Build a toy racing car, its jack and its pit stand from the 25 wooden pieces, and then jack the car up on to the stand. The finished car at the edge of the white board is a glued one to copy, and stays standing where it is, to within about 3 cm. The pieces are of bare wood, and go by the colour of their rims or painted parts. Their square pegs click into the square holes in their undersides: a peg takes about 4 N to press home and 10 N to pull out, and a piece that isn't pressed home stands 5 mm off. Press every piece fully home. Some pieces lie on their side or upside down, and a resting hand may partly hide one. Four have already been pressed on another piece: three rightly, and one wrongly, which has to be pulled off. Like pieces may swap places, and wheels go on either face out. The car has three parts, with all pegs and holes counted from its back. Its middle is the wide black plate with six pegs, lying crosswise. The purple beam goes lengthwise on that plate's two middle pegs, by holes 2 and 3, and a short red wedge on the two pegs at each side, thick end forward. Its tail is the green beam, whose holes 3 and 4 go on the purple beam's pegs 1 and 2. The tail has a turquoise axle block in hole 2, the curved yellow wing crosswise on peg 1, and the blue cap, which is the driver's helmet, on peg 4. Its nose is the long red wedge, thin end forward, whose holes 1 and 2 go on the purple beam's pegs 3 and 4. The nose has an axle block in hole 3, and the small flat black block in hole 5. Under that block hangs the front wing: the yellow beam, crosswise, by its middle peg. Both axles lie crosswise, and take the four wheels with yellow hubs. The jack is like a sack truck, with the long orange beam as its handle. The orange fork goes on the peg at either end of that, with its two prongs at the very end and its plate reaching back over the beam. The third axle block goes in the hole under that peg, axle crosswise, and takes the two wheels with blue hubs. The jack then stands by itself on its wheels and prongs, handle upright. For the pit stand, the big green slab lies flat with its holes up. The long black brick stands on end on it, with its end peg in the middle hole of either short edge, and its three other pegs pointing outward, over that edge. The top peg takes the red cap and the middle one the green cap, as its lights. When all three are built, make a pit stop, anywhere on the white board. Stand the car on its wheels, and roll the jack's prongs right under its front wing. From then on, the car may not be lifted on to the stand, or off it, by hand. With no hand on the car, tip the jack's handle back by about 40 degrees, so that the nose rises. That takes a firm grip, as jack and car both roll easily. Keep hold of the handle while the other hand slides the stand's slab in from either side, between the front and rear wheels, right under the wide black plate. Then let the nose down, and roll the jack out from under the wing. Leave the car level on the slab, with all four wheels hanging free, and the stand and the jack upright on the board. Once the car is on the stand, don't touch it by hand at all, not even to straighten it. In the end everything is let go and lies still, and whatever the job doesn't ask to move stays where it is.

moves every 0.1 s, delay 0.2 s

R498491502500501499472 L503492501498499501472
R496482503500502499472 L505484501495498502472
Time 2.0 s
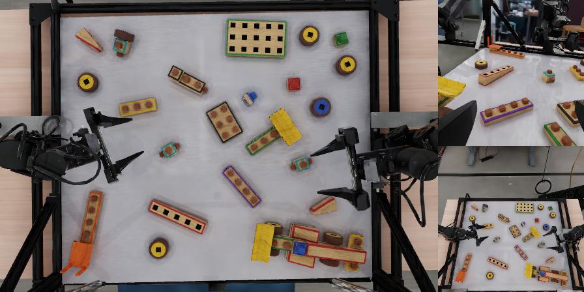C589 R552674235403517482480492598080 L451689259590531530466508594080

R481468510499508498482 L513476506484491505482
R467463516498513496500 L519472511474484509500
R453471523498516495500 L524474517467478511500
R445482526497516494500 L524482520466475512500
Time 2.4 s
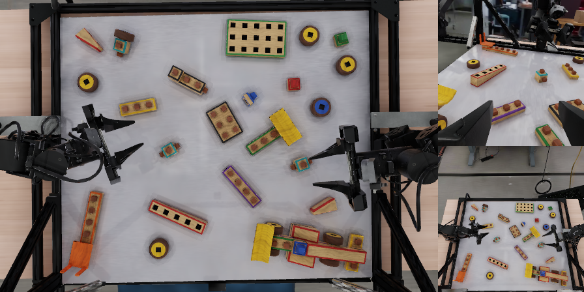C589 R545666240403522492491493599053 L455679262584542534454524586052

R443498530497516493500 L524489522466472510500
R444505530497514494500 L523494523467469510500
R448516534498513494500 L520501525469467509500
R451517536497512496500 L518504527471466509500
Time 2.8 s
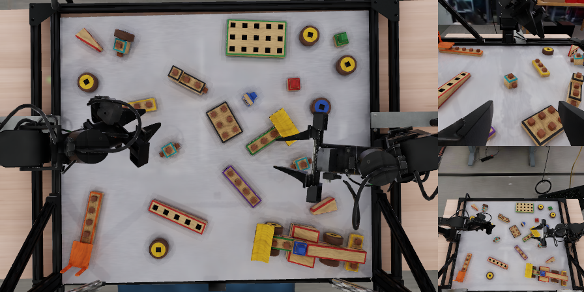C589 R523667251407535513512495599053 L465675271563570535423547544052

R456525538497512496500 L516509528472465509500
R459528538497511496500 L515511528473464509500
R463532539497510496500 L511515529476462509500
R466534541497510497500 L508518530477461509500
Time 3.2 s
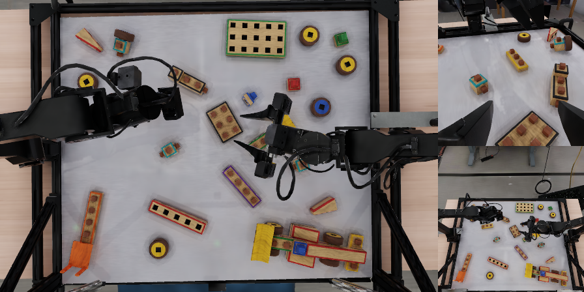C589 R505678266414543527528496596053 L472677282537588528411543484052

R471537540498509498500 L505522530479461509500
R474538540498509498500 L503525529480461510500
R478534535498507498500 L501528524483466509500
R480530529498505499500 L499528521486471508500
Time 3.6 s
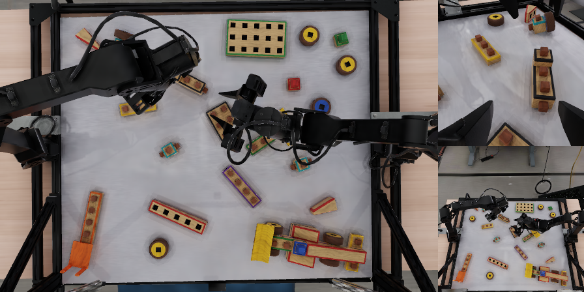C589 R494695281421549536541497591053 L474686294514598514432519430052

R484520519499503500500 L498525512491482505500
R487511512 L499520506496490503500
R492502506 L500510501499497501500
R496498502 L500504499
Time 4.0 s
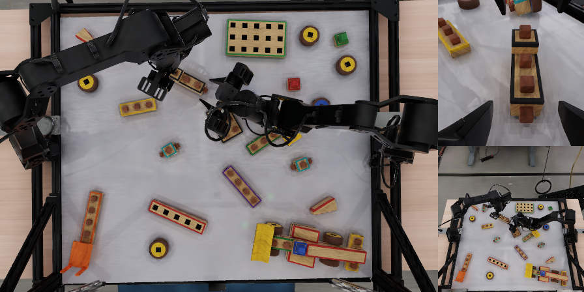C589 R489706290424552539545498589053 L474696300504600503454505411052

R498496501
R497496500
R497496500
R497496500
R498497501
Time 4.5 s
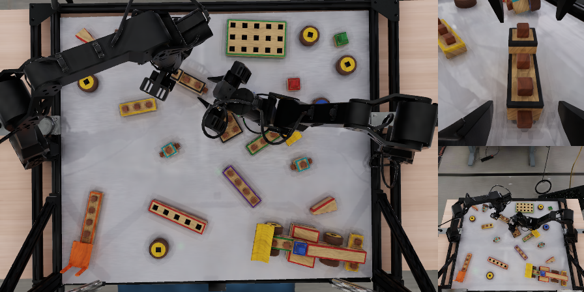C589 R488706291424552540546499589053 L474697300504600503455504411052

hold
hold
hold
hold
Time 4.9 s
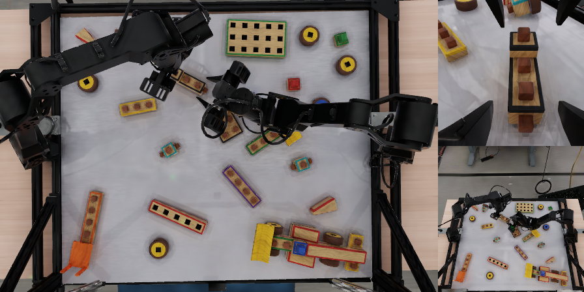C589 R488705291424551540546499589053 L474697300503600503455504411052

R492503505 L498510499499500502500
R485506510500500501500 L497518497498500503500
R478510515 L497522497498500503500
R474513515 L499519499
R478512512 L500511500
R484510509 L500504500
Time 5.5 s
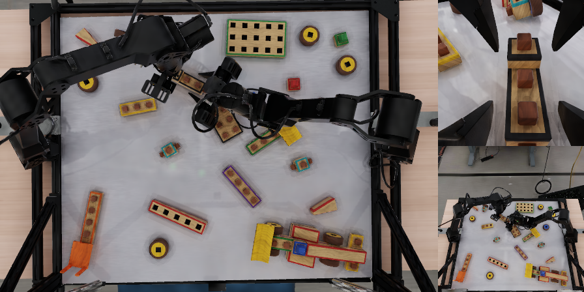C589 R479709295423550540546500589053 L473704299500600501454501411052

R492506505500500500460 L501500500500500500460
R497502502500500501460 L500500500500500500460
R500501500500501500460 L500500500500500500461
R501501500500500500470 L500500500500500500470
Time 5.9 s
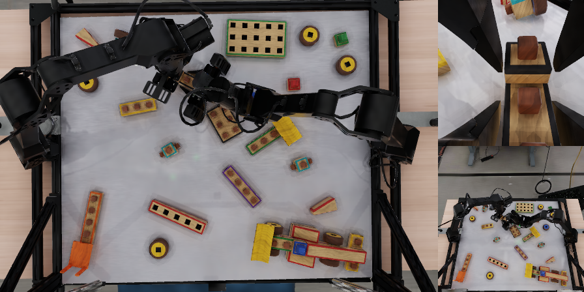C589 R475712297423550540546500589031 L473705299500600501454501411031

R500500500500500500470 L500500500500500500470
R500502499500500500470 L500500500500500500470
hold
hold
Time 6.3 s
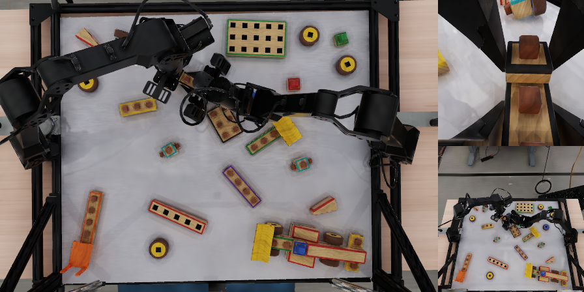C589 R475712297423550540546500589031 L473705299500600501454501411031

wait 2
R502506499
R503511499
R503511499 L500499500
R503511499 L500498501
R503510499 L501496501
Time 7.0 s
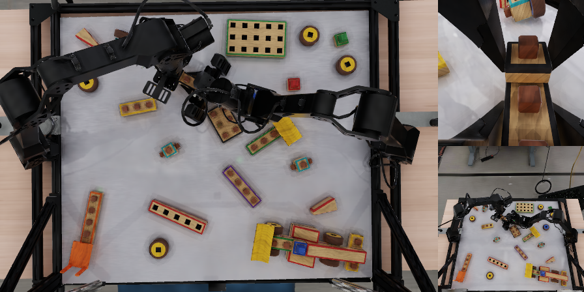C589 R475712297422548541547501588031 L473705299500600501454501411031

R504509500 L501495501
R504508500 L501494500
R503508499 L501492500
R503508499 L501490500
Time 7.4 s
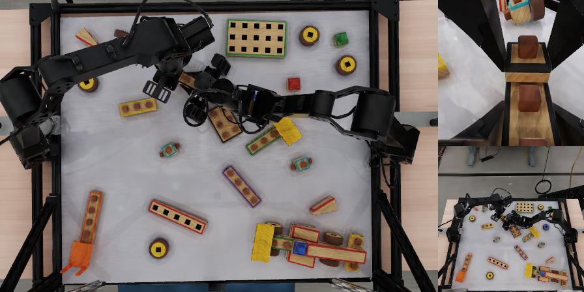C589 R475712298421546541547501588031 L472705299499600500455500411031

R503508499 L501489500
R502505500 L501487500
R501502500 L501484501
R501501500 L502485501
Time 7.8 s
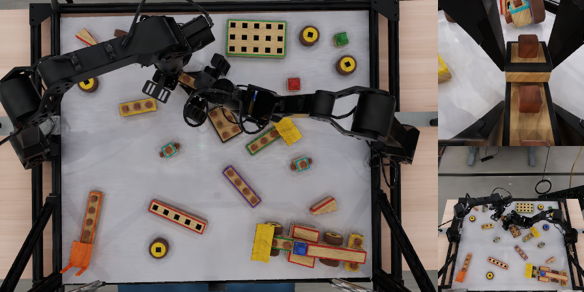C589 R474710297421545541546501589031 L472703299498600500455499411031

R501502500 L503488501
R501501500 L501493501
hold
hold
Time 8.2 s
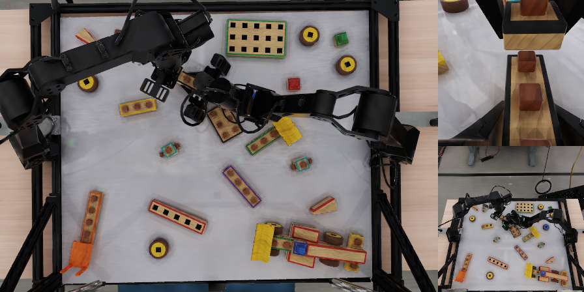C589 R475712297423550540546500589031 L473698299501600501455501411031

hold
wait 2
R500500500500500500521 L499490498500498500490
R500499500500500500521 L497480497500497500490
R505491496500500501519 L480479483500484499490
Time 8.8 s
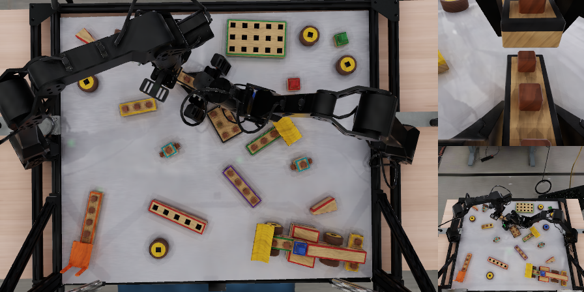C589 R476712297423550540546500589032 L473697299501600501455501411031

R510482493 L465484469500471499490
R511466484501498502500 L454502463500464499490
R509455476502495504500 L451516462500465498490
R502458463505491508500 L457528469499472499490
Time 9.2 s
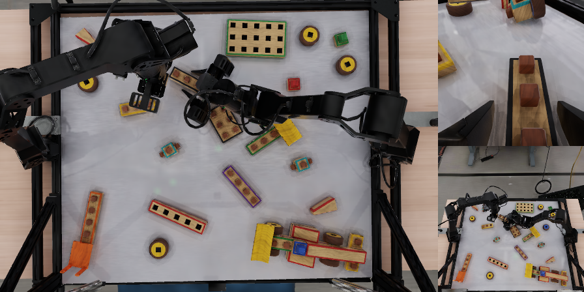C589 R479706294422549539545500589051 L461691289501600501486502401031

R496466452507488512500 L466532477499478499490
R487493457507489511511 L480527487500487499490
R480515469505492509511 L489522493500494499490
R480520486502496505507 L497511498
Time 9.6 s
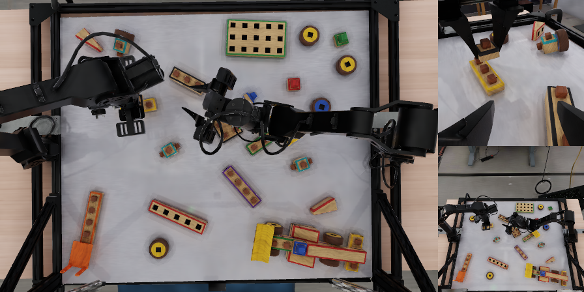C589 R477693278411535531532499595055 L447702279502600502519502402031

R482513496501498503500 L499504499
R489505501
R496501501
hold
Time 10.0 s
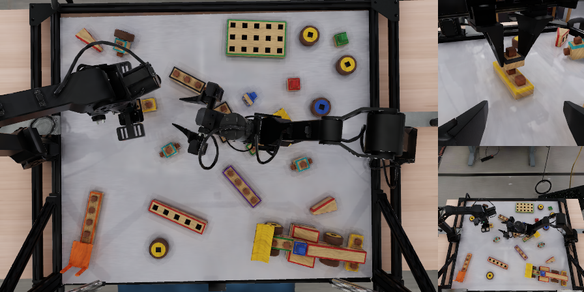C589 R471700274409530528529498596061 L447704278503600502519502402031

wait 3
L500502500
L500503500
L500503499
L500503500
L500503499500502501490
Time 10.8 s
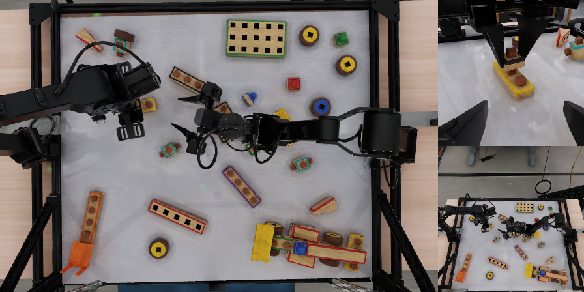C589 R471700274409530528528498596061 L446705278503600502519502402031

L500502498500505501490
L499502499500502501490
L498501501500497500490
L499502502500494500490
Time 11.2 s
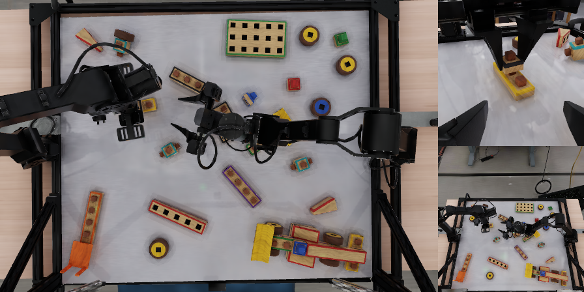C589 R471700274409530528528498596061 L447706278503600502515502401031

L500502503500493500490
L501502501500497500490
L501501499500502500490
L501502499500503500490
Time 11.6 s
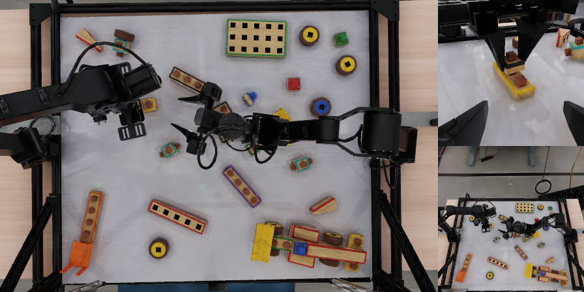C589 R471700274409530528528498596061 L446706279502600502523501403031

L500502500500502500490
hold
hold
hold
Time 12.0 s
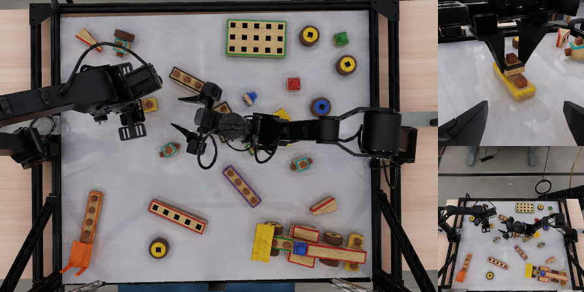C589 R471700274409530528528498596061 L447707278503600502520501402031

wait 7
L499503500
L499506499
L499507499500501498490
L498508499501501497490
L498505499500500502490
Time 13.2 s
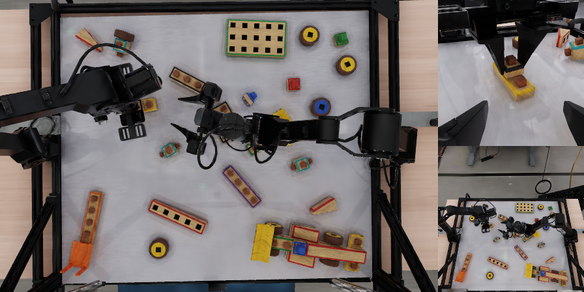C589 R471700274409530528528498596061 L446709278504600502520502402031

L498503499499500508490
L499502500499500504490
L498503499500500499490
L499500499
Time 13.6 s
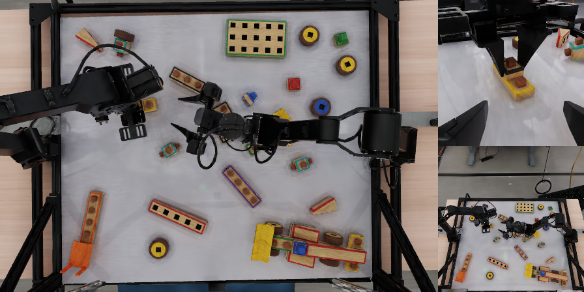C589 R471700274409530528528498596061 L446709278501600502520502402031

L500498500
hold
hold
hold
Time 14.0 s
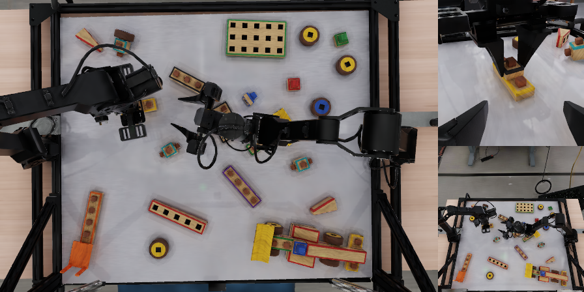C589 R471700274409530528529498596061 L446709278502600502520501402031

hold
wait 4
R503492502497502498490 L500500500500500500515
R507486504494504496490 L500500500500500501515
R526489510483512490493 L500492500500500500514
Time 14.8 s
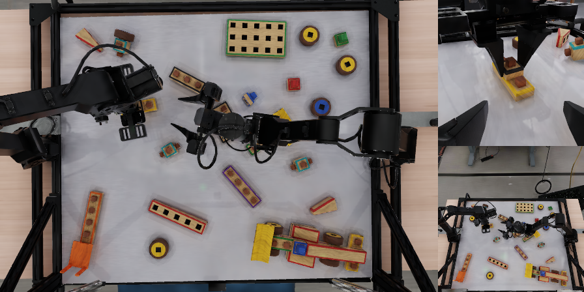C589 R471699274409531528529498596058 L446709278502600502520501402031

R543497515474520484500 L500484500
R558505517473525482500 L499477500
R564512515475527483500 L499473500
R567511512480527485500 L499469500
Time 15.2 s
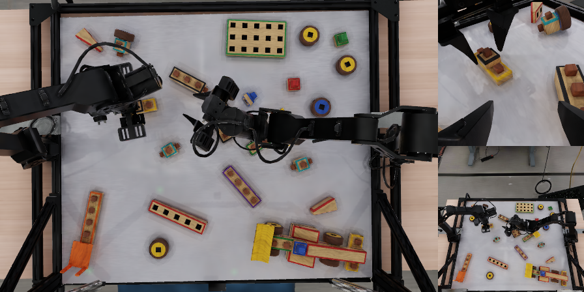C589 R486696280426557536553516583052 L447704278502600502520502402045

R568511510483527485500 L500468500
R569510508486527486500 L500474501
R569509507489527487500 L500482500
R569508507492527488500 L500491501
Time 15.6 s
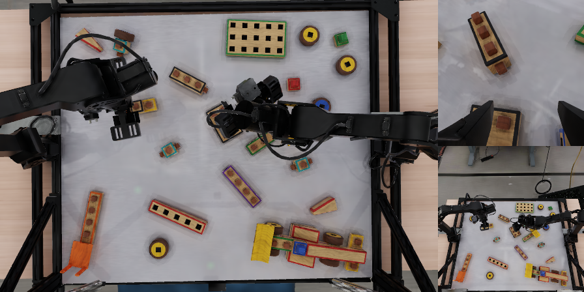C589 R513700285456579544583516553052 L446692278502600502520501402045

R569508506494526489500 L500497501
R561511506496522490500
R553512507498519492500
R533513508499512495500
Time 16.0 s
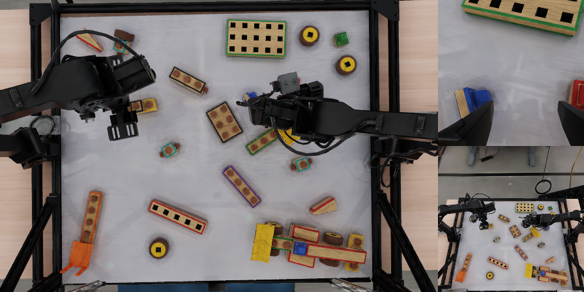C589 R540703289486587548598505519052 L446690278502600502520501402045

R517513507500507497500
R505507504
R502503501
hold
